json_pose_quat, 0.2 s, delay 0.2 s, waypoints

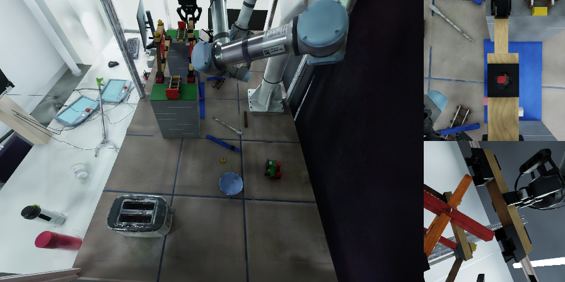R 501 -101 452, 76 18 62, -53 -39 76, 48. L 548 2 542, -1 -2 -100, 100 7 -2, 31. Camera 384 1118 1019, 2 -57 -82, -100 -5 1
{"right": {"position": [0.501, -0.101, 0.452], "rotation": [0.463, 0.312, 0.302, 0.772], "gripper": 0.048}, "left": {"position": [0.548, 0.002, 0.542], "rotation": [0.000, 0.682, 0.732, -0.011], "gripper": 0.031}}

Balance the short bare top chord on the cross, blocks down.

{"right": {"position": [0.501, -0.102, 0.452], "rotation": [0.465, 0.313, 0.301, 0.772]}, "left": {"position": [0.555, 0.007, 0.542], "rotation": [0.002, 0.680, 0.733, -0.003], "gripper": 0.000}}
